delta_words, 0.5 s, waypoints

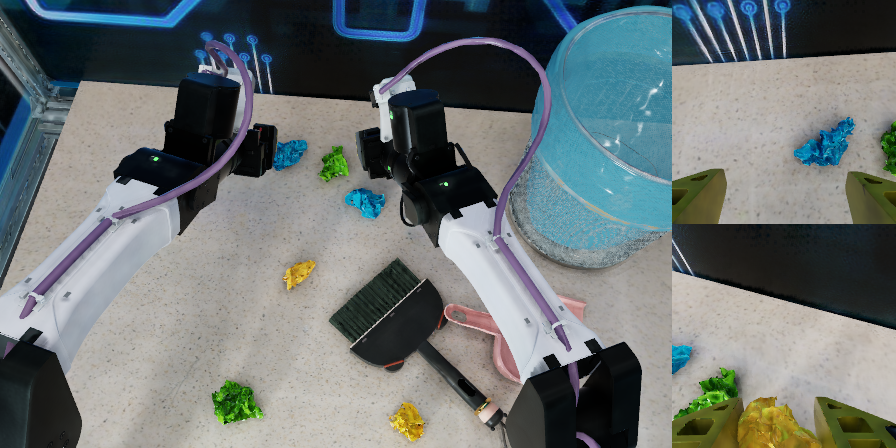R 73 656 470, -20 60 78, 97 0 26, 34. L -133 628 451, 9 67 74, 99 1 -14, 60. Camera 759, 1 90 44, 100 -1 0

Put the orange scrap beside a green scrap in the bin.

R right 63 up 198 near 18 tipaway 14 cw 7 tipleft 3 close 5 L right 119 down 24 away 3 tipaway 1 cw 9 tipright 1 close 1
